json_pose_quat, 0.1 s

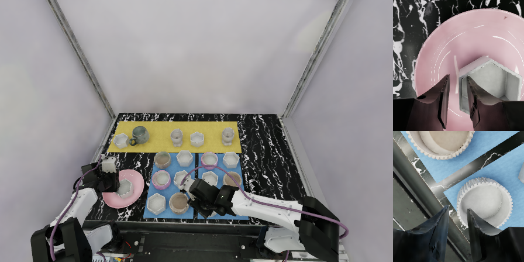R 131 -50 81, 25 42 -87, 87 -50 0, 24. L 242 374 47, 63 1 -78, 1 -100 -1, 20. Camera -121 -54 885, 65 4 -76, 4 -100 -2
{"right": {"position": [0.131, -0.050, 0.081], "rotation": [0.126, -0.838, -0.484, -0.219], "gripper": 0.024}, "left": {"position": [0.242, 0.374, 0.047], "rotation": [0.006, -0.942, -0.002, -0.334], "gripper": 0.020}}

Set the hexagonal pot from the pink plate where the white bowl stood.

{"right": {"position": [0.137, -0.076, 0.120], "rotation": [0.110, -0.854, -0.467, -0.201]}, "left": {"position": [0.237, 0.372, 0.040], "rotation": [0.000, -0.944, -0.009, -0.330], "gripper": 0.000}}
